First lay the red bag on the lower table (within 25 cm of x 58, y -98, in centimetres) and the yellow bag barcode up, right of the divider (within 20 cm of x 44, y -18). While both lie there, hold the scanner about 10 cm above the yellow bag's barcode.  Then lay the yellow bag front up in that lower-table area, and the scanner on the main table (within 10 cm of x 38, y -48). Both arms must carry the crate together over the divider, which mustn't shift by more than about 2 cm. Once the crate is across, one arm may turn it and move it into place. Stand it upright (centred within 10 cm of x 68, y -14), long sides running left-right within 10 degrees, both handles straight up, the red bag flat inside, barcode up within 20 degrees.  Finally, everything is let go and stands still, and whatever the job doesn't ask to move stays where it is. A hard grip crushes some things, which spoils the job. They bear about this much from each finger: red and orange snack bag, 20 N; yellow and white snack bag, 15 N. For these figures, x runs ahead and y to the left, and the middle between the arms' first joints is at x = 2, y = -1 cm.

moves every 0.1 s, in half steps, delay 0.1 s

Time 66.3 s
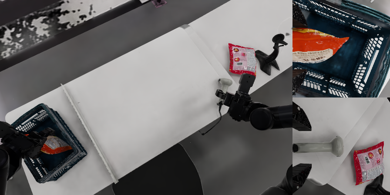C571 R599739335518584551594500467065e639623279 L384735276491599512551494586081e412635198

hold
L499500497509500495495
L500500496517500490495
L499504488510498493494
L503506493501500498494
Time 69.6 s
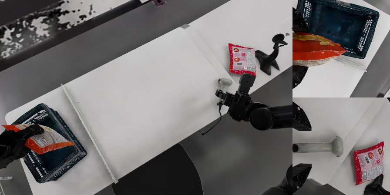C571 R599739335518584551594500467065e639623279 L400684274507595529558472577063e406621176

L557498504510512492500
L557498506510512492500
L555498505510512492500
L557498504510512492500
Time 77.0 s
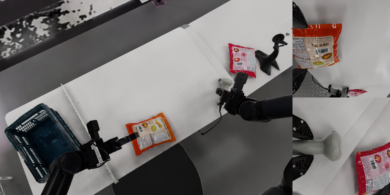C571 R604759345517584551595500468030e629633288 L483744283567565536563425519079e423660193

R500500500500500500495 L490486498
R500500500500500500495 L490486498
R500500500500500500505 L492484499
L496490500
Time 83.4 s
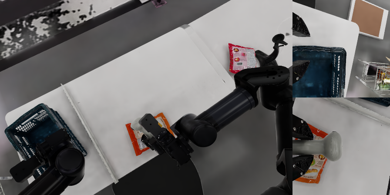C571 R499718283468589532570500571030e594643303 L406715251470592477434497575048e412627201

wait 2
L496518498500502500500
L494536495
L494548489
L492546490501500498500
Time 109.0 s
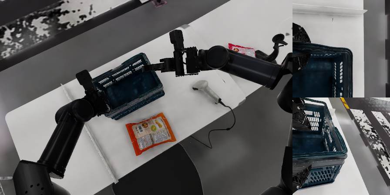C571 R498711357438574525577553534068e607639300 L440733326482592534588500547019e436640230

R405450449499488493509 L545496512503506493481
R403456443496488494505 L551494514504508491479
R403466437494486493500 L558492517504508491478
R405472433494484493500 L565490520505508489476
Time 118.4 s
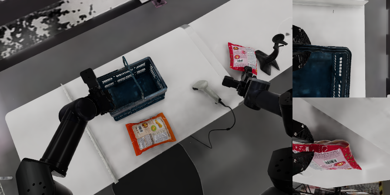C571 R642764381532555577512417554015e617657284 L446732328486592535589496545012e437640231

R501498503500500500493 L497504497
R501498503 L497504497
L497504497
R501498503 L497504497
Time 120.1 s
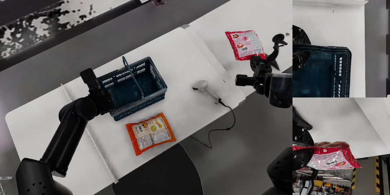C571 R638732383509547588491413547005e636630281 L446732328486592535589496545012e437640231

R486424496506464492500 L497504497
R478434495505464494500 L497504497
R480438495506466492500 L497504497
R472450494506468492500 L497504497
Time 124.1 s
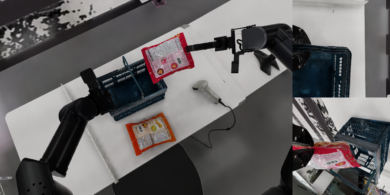C571 R543696374411544511458428445004e618632296 L446732328486592535589496545012e437640231

R484496497502494501500 L497504497
R483498494500494500500 L497504497
R487498499 L497504497
R494498499 L497504497
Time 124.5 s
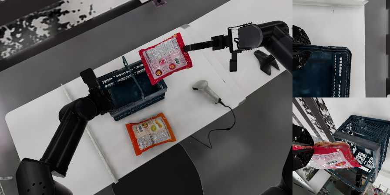C571 R540696373411544508460429442004e616632297 L446732328486592535589496545012e437640231

L497504497
L497504497
L497504497
L497504497
L497504497
L497504497
L497504497
L497504497
L497504497
R479510493505494494500 L497504497
R458520486508490486500 L497504497
R445522480511490485500 L497504497
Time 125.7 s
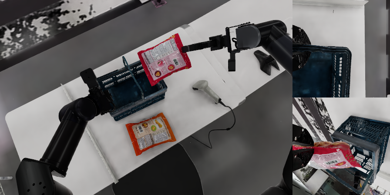C571 R539696373412546507459430441004e616632298 L446732328486592535589496545012e437640231

R445520480511490485500 L497504497
R448522479510490487500 L497504497
R448524479508490486500 L497504497
R451526478505494489500 L497504497
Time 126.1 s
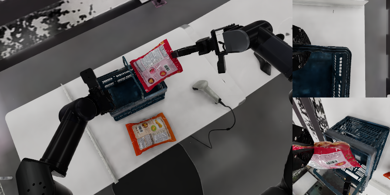C571 R527702369417556505456441433004e613633299 L446732328486592535589496545012e437640231

R451526478501498494500 L497504497
R453530477498500495500 L497504497
R456534476498502495500 L497504497
R454534475498502495500 L497504497
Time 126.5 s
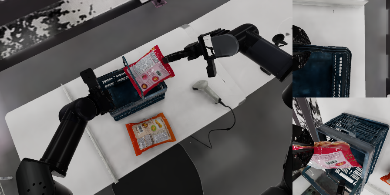C571 R517707365421561505453444432004e609635300 L446732328486592535589496545012e437640231

R456536476496502494500 L497504497
R454534475493504492500 L497504497
R456536476489506491500 L497504497
R459536479487508490500 L497504497
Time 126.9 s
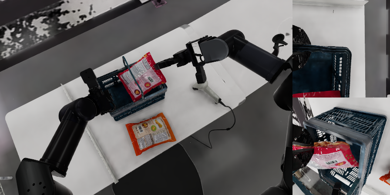C571 R509714361424565505448444435004e605638301 L446732328486592535589496545012e437640231

R459534484487508490500 L497504497
R459536484486508492500 L497504497
R462538483486510492500 L497504497
R466542483485510493500 L497504497
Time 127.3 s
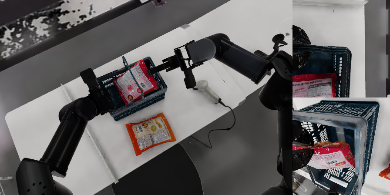C571 R499722356430571503440442445004e595642303 L446732328486592535589496545012e437640231

R466544483486510496500 L497504497
R470550484486510496500 L497504497
R471550482485510495500 L497504497
R479548488484512491500 L497504497
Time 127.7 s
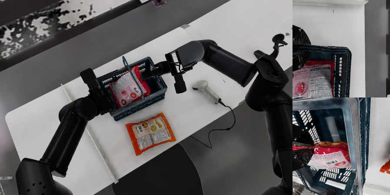C571 R492730352432573500435439455004e585646303 L446732328486592535589496545012e437640231

R487544494483512488500 L497504497
R495534502490510487514 L497504497
R499528506498506484506 L497504497
R504526502503502484510 L497504497
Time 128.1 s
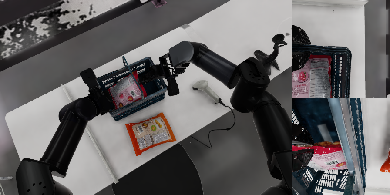C571 R489739351438579498427442465010e575648302 L446732328486592535589496545012e437640231

R502522501507502484506 L497504497
R507504503507500490509 L497504497
R511486500506496496506 L497504497
R521466512507496499505 L497504497
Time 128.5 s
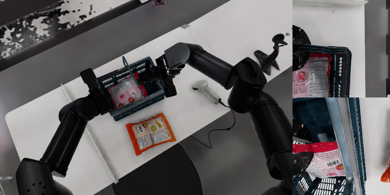C571 R490741352446584502421450463019e574648302 L446732328486592535589496545012e437640231

R521452512505494502500 L497504497
R525448513505496504500 L497504497
R524446515505496504500 L497504497
R528450515502498505500 L497504497
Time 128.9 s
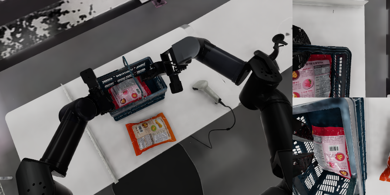C571 R495732354445583503423451459023e583644304 L446732328486592535589496545012e437640231

R527448514501498507500 L497504497
R530452516499498506500 L497504497
R528450515499500508500 L497504497
R529450518499500508500 L497504497
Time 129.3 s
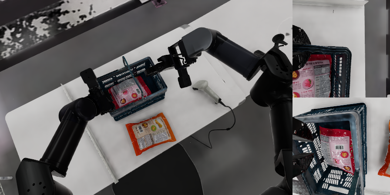C571 R500723356442581502426448458023e589640305 L446732328486592535589496545012e437640231

R530452516499500506500 L497504497
R518470514 L497504497
R507490508 L497504497
L497504497
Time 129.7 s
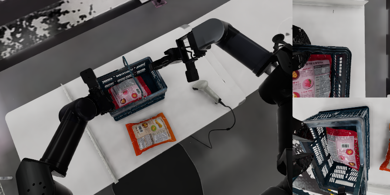C571 R505714359438578502428444458023e594636305 L446732328486592535589496545012e437640230

L497504497
L497504497
L497504497
L497504497
L497504497
L497504497
R520504485497498501500 L497504497500500500520
R541506472494498504500 L497504497500500500520
R554508467492500503500 L499494497498500499532
R552508466492500503500 L505478502501500498523
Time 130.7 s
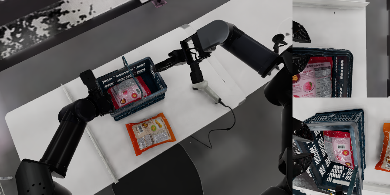C571 R510714356437577499430442459023e599636304 L445733327485593534589497545029e437640230

R542506470494498504500 L507448499503500499514
R537506475494498504500 L512430492503500499505
R532506477 L515420496
R543508473495500502500 L523444482503518499500
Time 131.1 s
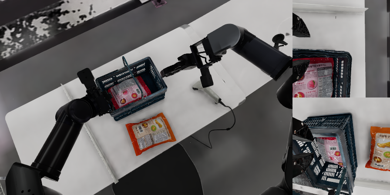C571 R518715351434575495432438461023e606636301 L445726324485593533589498546046e433638228

R548508467492500503500 L527466468500532500500
R550512466492500503500 L530486457497538501500
R545512463492498503500 L532492457497540501500
R541516462492498503500 L531494455497540503500e481496478
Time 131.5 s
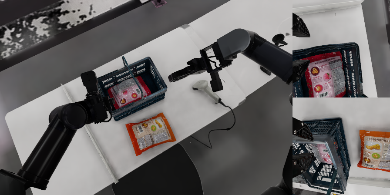C571 R528716344432573491434434464023e615634298 L450719316492593534597499526047e426634222

R537518462492498503500 L530492457497538503500e484498482
R531524459493498501506 L537494455496538498500
R525524459493500501506 L534496454497538501500
R516528455492498503513 L529494456497538503500
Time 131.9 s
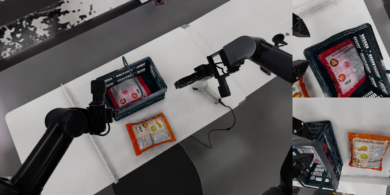C571 R534719337430571487436431467025e620633295 L455720306499595532600502498047e423632218

R512530453491498505510 L531496455496540500500
R506534452492498503515 L530498458497540501500
R502536451493500501510 L530504458497538503500
R497536448492498503515 L532512462495538502500
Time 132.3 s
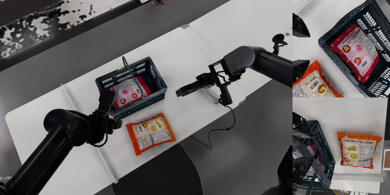C571 R535725328428568483438427470040e623634292 L460721296506596529595503470047e420630216

R495538447492498503511 L531516466497538503500
R492540448492498503515 L529522469497540503500
R491538446491498505510 L531526470496540500500
R493538447492498503515 L529532476495538502500e507506508
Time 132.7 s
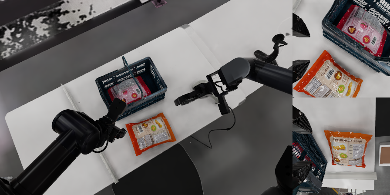C571 R534732319427564479441424473056e623637291 L465726289511597523583504445047e420629217

R493540447490498502511 L530538478495538502500e510508513
R493538447492498503515 L533544475493540501500
R494540449492500503510 L529546476495540502500
R498524466495500502507 L518524488497522501500
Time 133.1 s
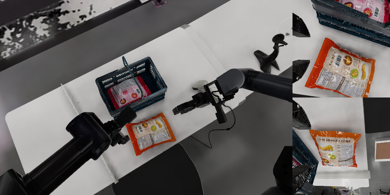C571 R532738310425562475443421476070e623640290 L469733285514598517567503426047e422630219

R498520471495498502511 L516520488497518501500
R497520472495500502509 L517522492497524501500
R497526468496500500506 L517526486496524500500
R498516479 L510514493498514499500
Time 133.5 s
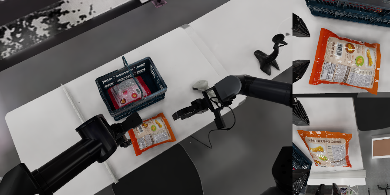C571 R531742304424559472445419479083e622643289 L473740283516598512553502415047e424630221

R499506488 L508510497500510500500
R500502496 L510510498499512502500
R502502496 L513510495497512501500
L510508498498512499500
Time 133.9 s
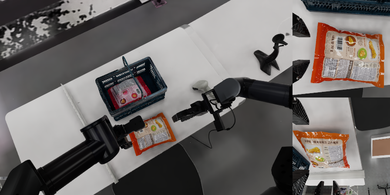C571 R531744301424559472445419480085e622644289 L474744281516598509543501410047e426630223

L507508499500510500500
L508508497500510500500
L511508496498512499500
L505502498498506499500
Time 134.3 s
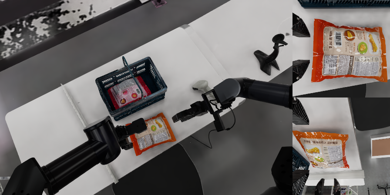C571 R531744301424559472445419480085e622644289 L475746280516598507536501407047e427630224

L503496503
L503494503
L503496503
L503494503
L503494503
L503496503
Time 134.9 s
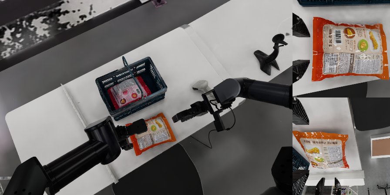C571 R531744301424559472445419480085e622644289 L475747280516598506535500406047e427631225

L504498500
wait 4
R483516494498500504500 L512520503
R468532488497500507500 L522542505
R462540481497500507500 L525554503
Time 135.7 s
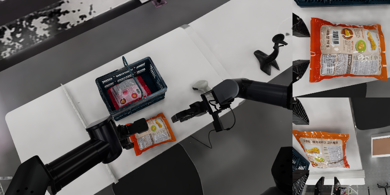C571 R529746300423557472447418480085e620646289 L477748281516598507535501406047e429632226

R465540484497500507500 L519556502
R463538485497500507500 L509554500
R462536487498502505500 L502552496
R456522485 L500534491e507534490
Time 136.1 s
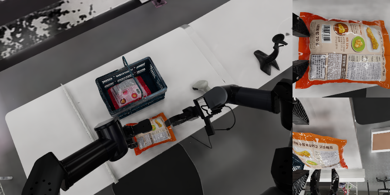C571 R521754297420552470451415482085e613654289 L480758282516598507535501406047e434639228

R454510481497500501500 L504518491e500524489
R449500482 L504506495
R448500483498500504500 L502502496
R452496485500500504495
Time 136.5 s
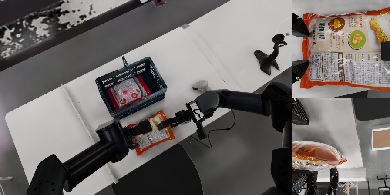C571 R512756293419551470452414483085e608658288 L480761281516598507535501406047e434642227

R457494487500500500495
R480472495498500504494 L494484495
R495450502498500510494 L484464493
R505468509499502506494 L481462498
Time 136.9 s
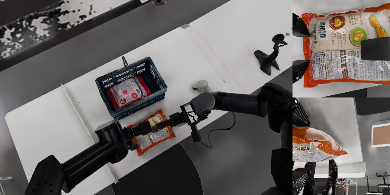C571 R505754290418549469454413484080e606659288 L481761280517598506535500406047e434642226

R498486505499500502494 L486472502e482490487
R495494502500500500494 L492482499e488498488
R494496504500502500494 L495486498
R495496502499502502494 L495486498
